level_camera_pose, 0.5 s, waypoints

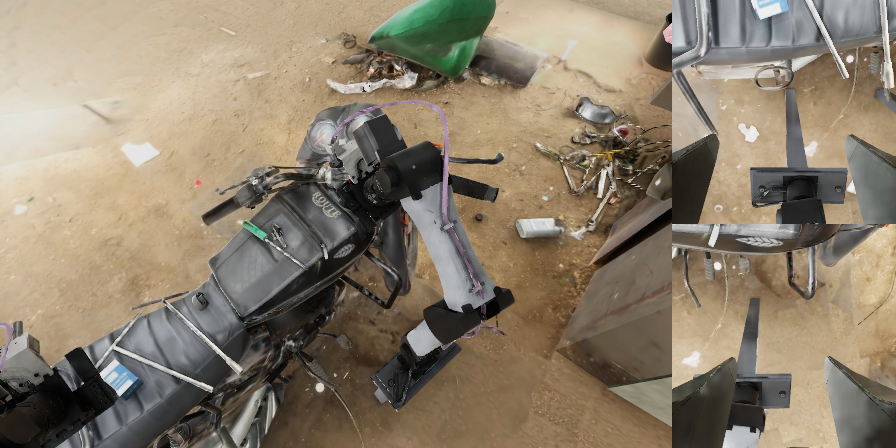R 80 647 403, -22 90 37, 75 -9 66, 61. L -407 657 38, -29 88 38, 78 -1 62, 87. Camera 960, 0 86 51, 100 0 0
R520662351478590537575491566061 L398664260471588538578499562087

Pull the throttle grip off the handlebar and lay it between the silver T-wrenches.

R546645350504576564540440569060
